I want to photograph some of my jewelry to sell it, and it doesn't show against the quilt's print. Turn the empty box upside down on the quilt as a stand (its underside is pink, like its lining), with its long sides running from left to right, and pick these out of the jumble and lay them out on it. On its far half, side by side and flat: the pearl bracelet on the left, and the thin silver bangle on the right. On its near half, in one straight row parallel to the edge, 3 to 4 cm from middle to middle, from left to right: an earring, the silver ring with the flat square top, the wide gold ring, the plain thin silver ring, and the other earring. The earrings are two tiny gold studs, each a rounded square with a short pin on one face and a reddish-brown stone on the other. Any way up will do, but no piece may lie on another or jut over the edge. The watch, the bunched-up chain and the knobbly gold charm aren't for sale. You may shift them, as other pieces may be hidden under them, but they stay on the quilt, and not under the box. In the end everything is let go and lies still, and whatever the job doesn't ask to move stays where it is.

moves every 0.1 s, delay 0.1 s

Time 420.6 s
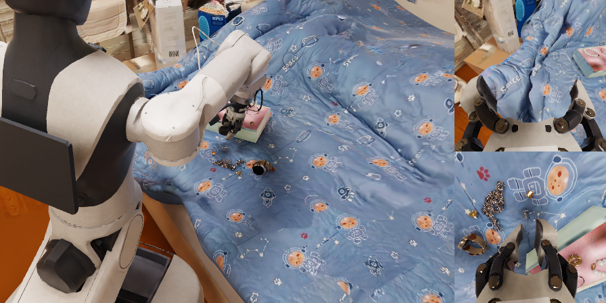C542 R500748538470594486459501591019e510638485 L408707578551525582585497448126e339702457

R499508496
R499507496500498501500e494502504
R499506497500497501500e493501504
R501506496499497500500
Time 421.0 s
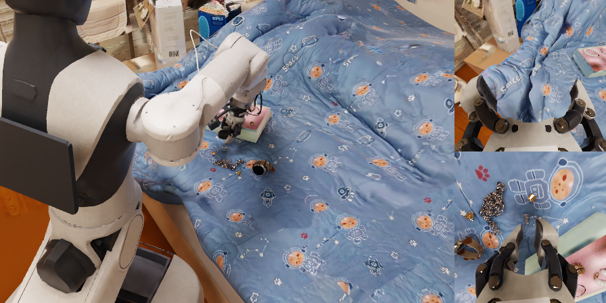C542 R499751536469594485456500590019e509640486 L408707578551525582585497448126e339702457

R501506497500497500500
R499504498
R499501499
hold
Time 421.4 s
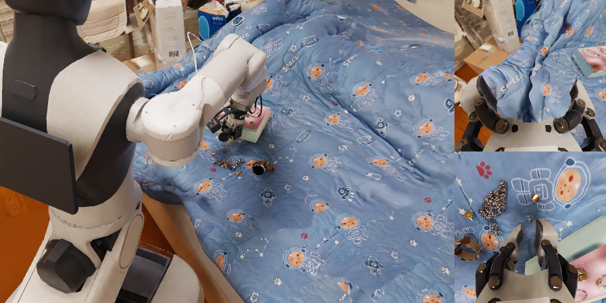C542 R500753536470594484453500588019e508641487 L408707578551525582585497448126e339702457

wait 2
R499507500
R499514500500498500500
R499513499
R500508499
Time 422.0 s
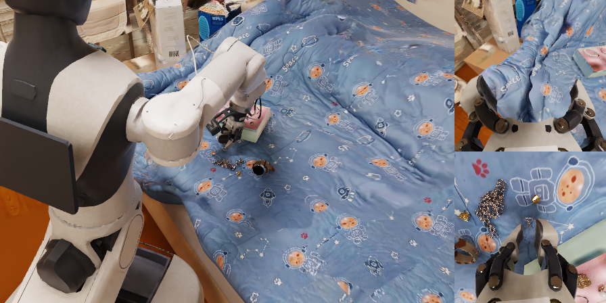C542 R499756535470594483452500588019e508644487 L408707578551525582585497448126e339702457

R501503501500500500481
R500501501500500500481
R500500500500500500492
R500500500500500500495
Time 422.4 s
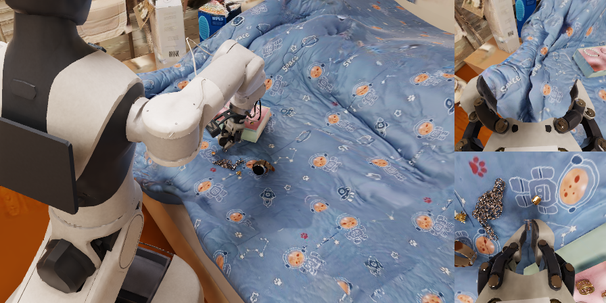C542 R499758535470594483451500587006e507645488 L408707578551525582585497448126e339702457

R500500500500500500495
R500500500500500500495
R500486500
R500473500
R502465503
R502465502
